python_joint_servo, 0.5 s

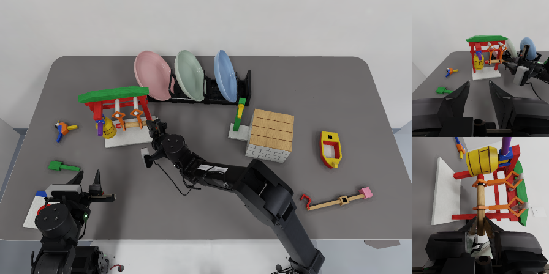R joints 50 130 80 40 9 -80, 425 168 121, 76 62 -20, 24 1 97, 17. L joints 0 13 22 -28 1 -1, 228 301 190, 94 1 -34, 1 -100 0, 39. Camera -3 -9 880, 45 -1 -89, 0 -100 1
right.servo_j([0.876, 2.263, 1.395, 0.699, 0.165, -1.404])
right.gripper.move(0.017)
left.servo_j([-0.008, 0.218, 0.391, -0.484, 0.009, -0.018])
left.gripper.move(0.039)

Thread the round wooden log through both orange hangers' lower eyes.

right.servo_j([0.875, 2.268, 1.387, 0.712, 0.166, -1.403])
right.gripper.move(0.000)
